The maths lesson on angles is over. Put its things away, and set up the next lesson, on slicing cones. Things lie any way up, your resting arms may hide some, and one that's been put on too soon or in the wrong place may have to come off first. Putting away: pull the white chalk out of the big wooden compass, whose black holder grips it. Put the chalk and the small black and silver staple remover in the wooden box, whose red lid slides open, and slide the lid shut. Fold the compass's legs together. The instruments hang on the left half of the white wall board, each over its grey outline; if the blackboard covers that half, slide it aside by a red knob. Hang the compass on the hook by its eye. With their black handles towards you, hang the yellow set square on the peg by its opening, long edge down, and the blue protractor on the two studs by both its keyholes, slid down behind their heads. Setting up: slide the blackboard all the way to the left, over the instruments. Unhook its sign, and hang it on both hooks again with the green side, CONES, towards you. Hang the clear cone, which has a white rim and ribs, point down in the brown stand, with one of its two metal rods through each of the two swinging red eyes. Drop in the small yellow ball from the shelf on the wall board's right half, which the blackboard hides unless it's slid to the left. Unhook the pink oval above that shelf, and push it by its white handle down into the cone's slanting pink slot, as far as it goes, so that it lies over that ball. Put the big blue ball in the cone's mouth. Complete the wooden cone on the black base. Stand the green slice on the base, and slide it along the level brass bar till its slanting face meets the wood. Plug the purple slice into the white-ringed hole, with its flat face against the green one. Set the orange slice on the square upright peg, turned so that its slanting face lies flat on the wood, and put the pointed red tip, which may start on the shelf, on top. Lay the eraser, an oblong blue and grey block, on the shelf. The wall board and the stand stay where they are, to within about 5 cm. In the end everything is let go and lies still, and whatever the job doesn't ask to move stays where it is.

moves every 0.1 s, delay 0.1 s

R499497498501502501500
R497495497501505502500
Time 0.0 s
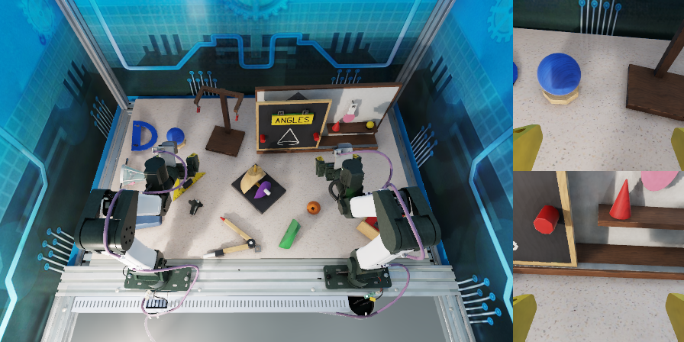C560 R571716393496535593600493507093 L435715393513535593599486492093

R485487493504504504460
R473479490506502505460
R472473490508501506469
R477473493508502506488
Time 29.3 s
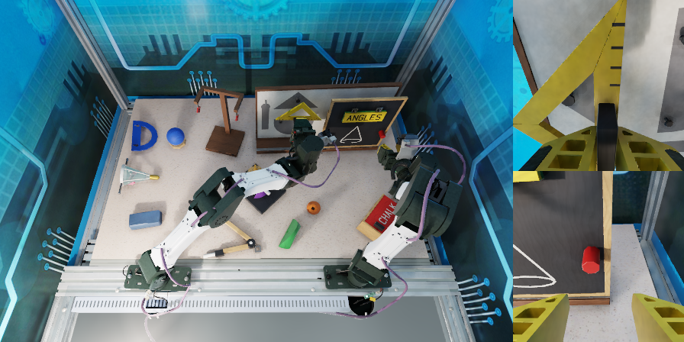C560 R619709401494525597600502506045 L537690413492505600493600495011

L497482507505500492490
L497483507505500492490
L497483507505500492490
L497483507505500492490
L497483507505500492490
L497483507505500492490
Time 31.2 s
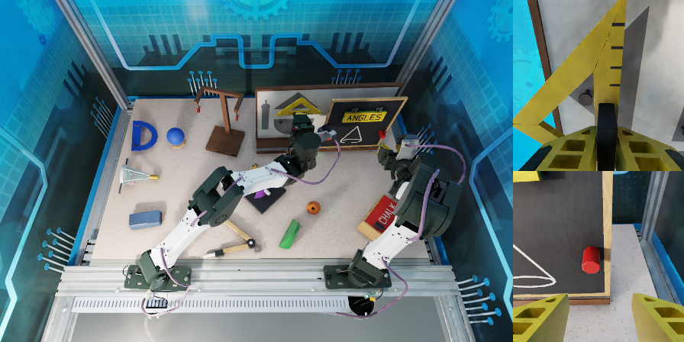C560 R619709401494525597600502506045 L537685415492500600500600500011

hold
hold
L500502505499501501490
L501504510
L500506518
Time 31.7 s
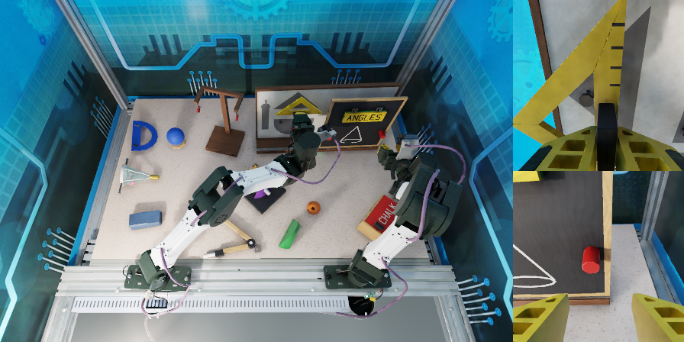C560 R619709401494525597600502506045 L536685416493500600500600500011

L500508522500501500490
L501509518
L502509514
L504505512
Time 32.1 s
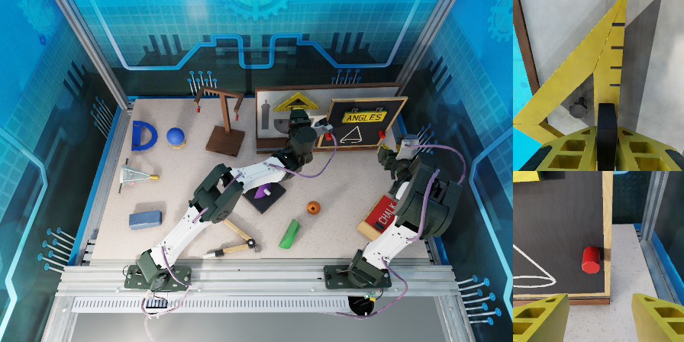C560 R619709401494525597600502506045 L535687422493499600502600501011

L506504510500501500490
L504507509
L503509506
L503512504
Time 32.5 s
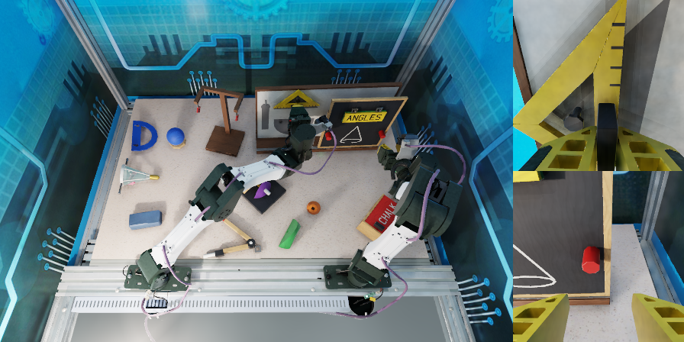C560 R619709401494525597600502506045 L535687425493498600503600502011

L503510502
L504509501
L503508501
L503509501499500501490
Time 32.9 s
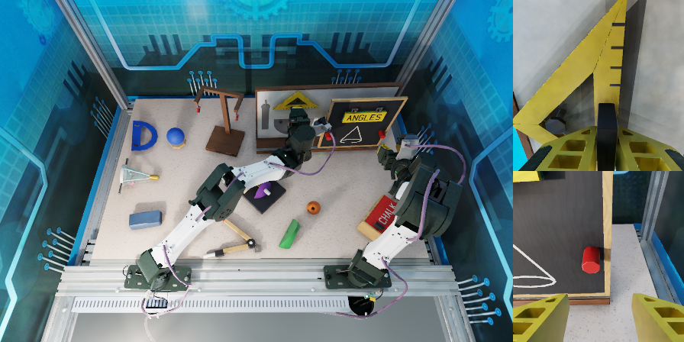C560 R619709401494525597600502506045 L535689425493499600502600501011

L503507501
L503505501
L503504501
L503503500
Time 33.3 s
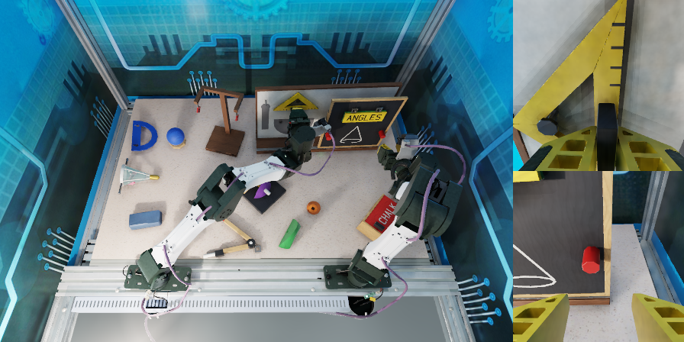C560 R619709401494525597600502506045 L535691425493500600501600500011

L502503500
L502503500
L503503500
L503503500
L502503501
L502503500
L503503500
L502503501
L502503501
L502503500
L502503500
L502503501
L503503500
L502503501
L502503501
L503503500
L503503500
L502503501
L502503500
L502503500
L502503501
L502502500500500500518
L501500500501499499518
L501493491502498497514
L501485482503497496500
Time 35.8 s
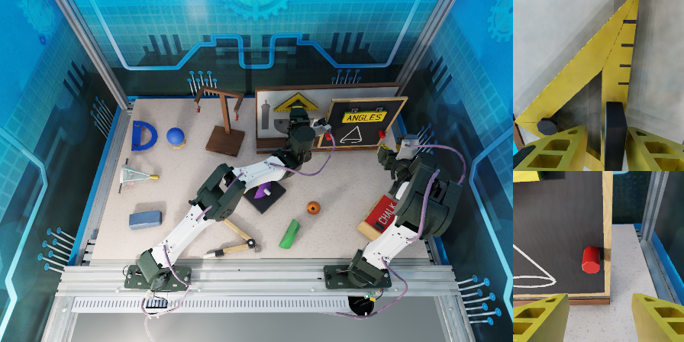C560 R619709401494525597600502506045 L535691425493499600502600501027

L500492472501497497500
L498498465499497499500
L495491461499497498500
L492487463498497497500
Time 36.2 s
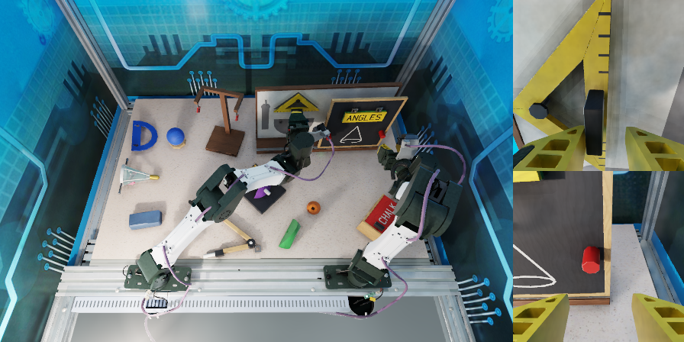C560 R619709401494525597600502506045 L534694421493500600501600500028

L484486471497495495522
L476482479496493493522
L460471478496490489511
L448465475495488487500
